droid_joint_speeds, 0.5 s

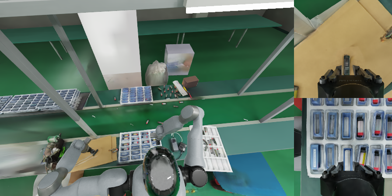R joints -133 -80 62 112 89 -28 -5, 336 -63 61, 0 10 -100, 100 1 0, 26. L joints 26 5 46 -86 -46 34 42, 325 582 43, 12 -9 -99, -54 -84 1, 30. Camera -65 42 1298, 64 -4 -77, -9 -100 -3

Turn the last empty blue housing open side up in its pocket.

[-0.03, -0.01, 0.00, -0.02, 0.00, 0.00, 0.02, 0.81, 0.01, 0.00, -0.01, 0.00, 0.00, 0.00, 0.00, 0.71]
